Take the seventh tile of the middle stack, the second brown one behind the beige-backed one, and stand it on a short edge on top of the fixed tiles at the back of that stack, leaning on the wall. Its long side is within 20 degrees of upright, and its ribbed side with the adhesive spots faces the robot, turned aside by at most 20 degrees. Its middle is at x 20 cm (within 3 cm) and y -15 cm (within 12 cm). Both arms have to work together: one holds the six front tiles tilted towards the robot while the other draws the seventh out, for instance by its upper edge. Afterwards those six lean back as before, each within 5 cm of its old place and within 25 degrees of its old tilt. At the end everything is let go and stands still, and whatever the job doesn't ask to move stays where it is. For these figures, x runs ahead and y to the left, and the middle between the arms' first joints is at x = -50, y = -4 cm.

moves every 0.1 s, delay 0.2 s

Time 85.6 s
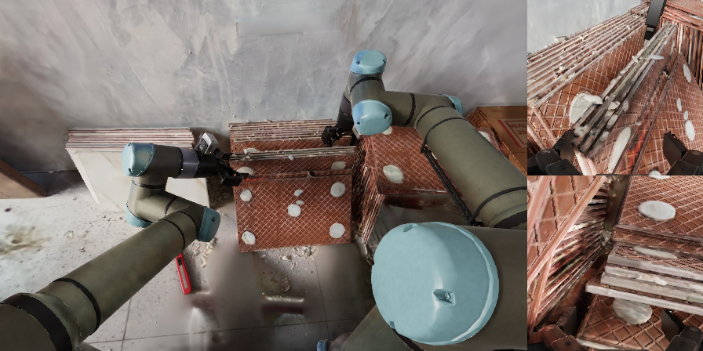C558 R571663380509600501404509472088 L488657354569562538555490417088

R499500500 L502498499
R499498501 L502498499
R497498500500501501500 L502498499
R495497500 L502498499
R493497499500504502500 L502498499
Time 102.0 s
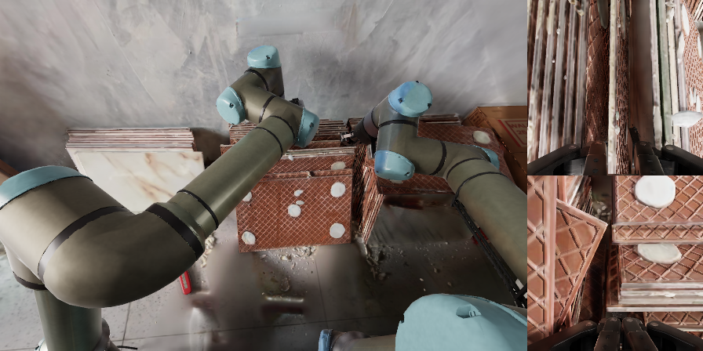C558 R576656377497593537400500491000 L518660373521597490509488401021

L502499499500500499479
L502499499500500500481
L501499500500500500489
L501499500500500500489
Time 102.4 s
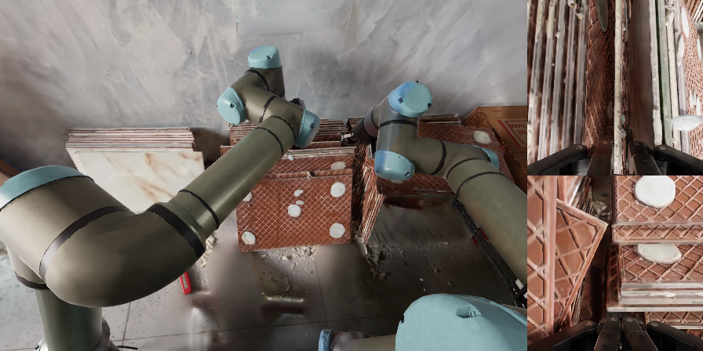C558 R576656377497593537400500491000 L519660373522597490509488401011

L501499500500500500489
hold
hold
hold
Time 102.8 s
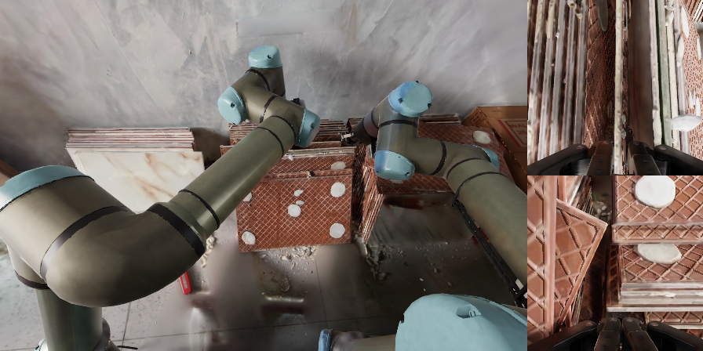C558 R576656377497593537400500491000 L519660373521597490509488401011

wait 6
L497495501
L494490502
L493489502
L492486502500500500492
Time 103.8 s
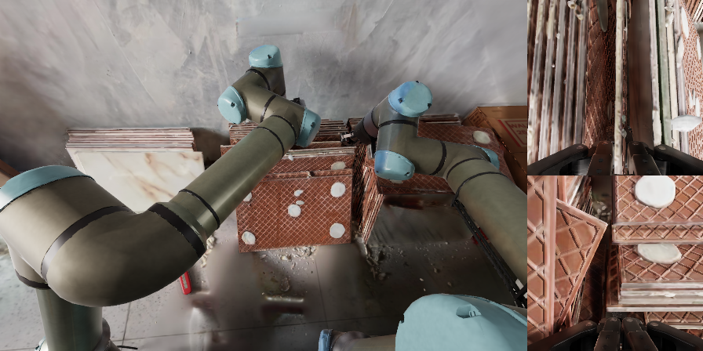C558 R576656377497593537400500491000 L519660373521597490509488401010

L493484501500500499492
L493481501500500499492
L494481500
L494481500
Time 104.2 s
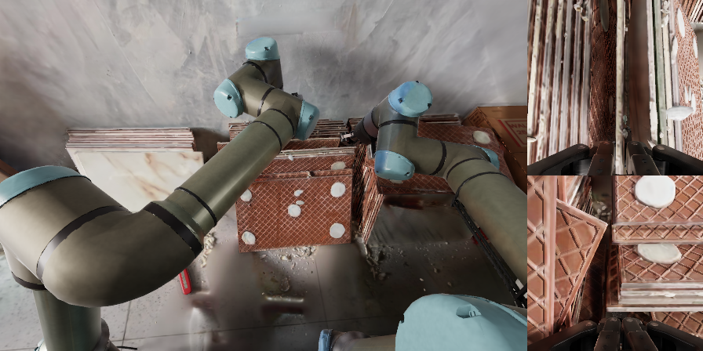C558 R576656377497593537400500491000 L517656373521597489509487401009

L493481500
L493481501
L495487500
L497487500
